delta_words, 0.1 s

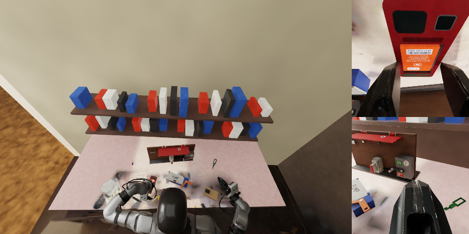R 291 838 294, -50 6 86, 87 1 50, 0. L -144 996 318, 13 87 47, -96 0 27, 42. Camera 1021, 2 72 70, 100 -3 0

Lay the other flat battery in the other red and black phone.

R right 0 tipaway 0 L right 0 tipaway 0 open 2
